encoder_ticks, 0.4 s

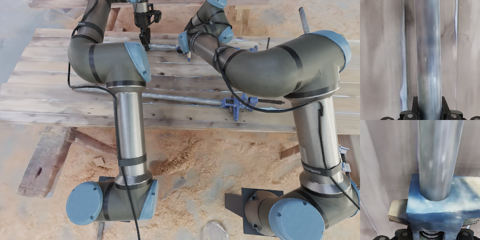R joints -63 -145 -63 -46 118 122, 765 87 35, -1 52 -85, -100 0 1, 41. L joints -83 -154 -31 -109 92 97, 762 265 32, -43 -3 -90, -90 1 43, 26. Camera 67 -1 758, 36 7 -93, 8 -100 -4
1333,401,1337,1527,3395,3431,41,1100,293,1697,804,3098,3147,26

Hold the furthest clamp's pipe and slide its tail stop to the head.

1311,415,1309,1527,3399,3409,1,1100,293,1697,804,3098,3147,0
